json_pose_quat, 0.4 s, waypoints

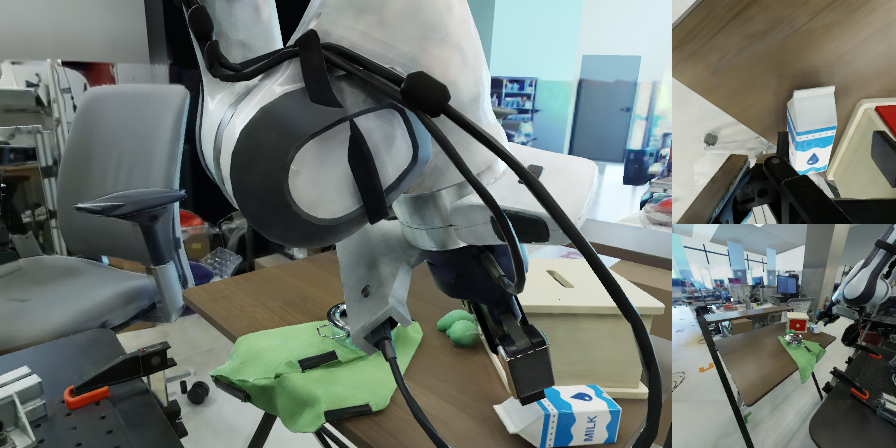R 591 -131 82, 46 -6 -89, 50 84 21, 62. Camera 254 -325 309, 56 78 -26, 81 -58 0
{"arm": {"position": [0.591, -0.131, 0.082], "rotation": [0.235, 0.278, 0.931, 0.040], "gripper": 0.062}}

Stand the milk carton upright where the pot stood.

{"arm": {"position": [0.601, -0.142, 0.077], "rotation": [0.260, 0.287, 0.921, 0.034]}}
